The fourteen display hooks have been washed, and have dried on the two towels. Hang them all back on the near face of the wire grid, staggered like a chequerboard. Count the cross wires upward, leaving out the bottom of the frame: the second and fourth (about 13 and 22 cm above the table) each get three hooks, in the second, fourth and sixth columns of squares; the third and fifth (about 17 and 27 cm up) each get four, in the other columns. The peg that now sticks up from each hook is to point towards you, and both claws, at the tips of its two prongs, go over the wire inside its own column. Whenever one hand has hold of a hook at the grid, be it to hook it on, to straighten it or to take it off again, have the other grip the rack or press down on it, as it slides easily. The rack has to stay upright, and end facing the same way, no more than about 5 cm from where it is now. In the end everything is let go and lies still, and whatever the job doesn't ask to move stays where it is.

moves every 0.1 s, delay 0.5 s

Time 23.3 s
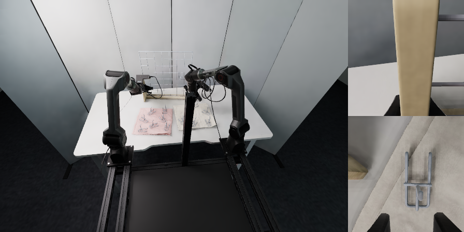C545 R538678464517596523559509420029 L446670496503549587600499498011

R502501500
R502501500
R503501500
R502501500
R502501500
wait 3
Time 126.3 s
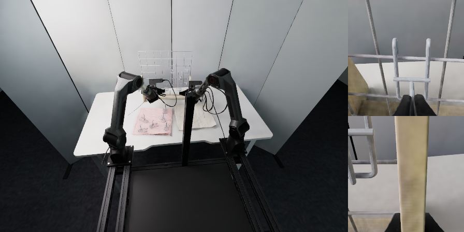C545 R534676493501540591600499499011 L465670489490538592600502510002

L497506498
L497506498
L497506498
L497506498
L497506498
L497506498
L497505498
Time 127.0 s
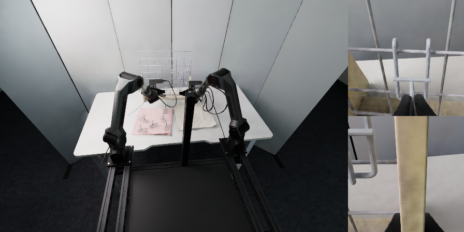C545 R534676493501540591600499499011 L465670489490538592600502510002

L498505498
L498505498
L498505498
L498505498
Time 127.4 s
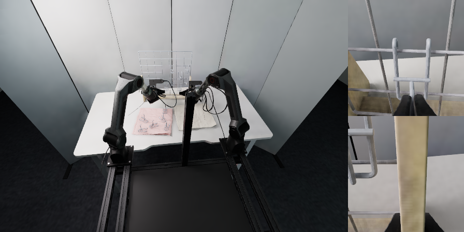C545 R534676493501540591600499499011 L465670489490538592600503509002

L498505498
L498505498
L498504499
L498504499
L498504499
L498504499
L498504499
L498504499
L498504499
L498504499
L498503499
L498503499
L499504499500500500530
L499504499500500500530
L499502499500500500519
L501495501
L502492502
L502492503503501501500
L502492503503501501500
L502490496503501501500
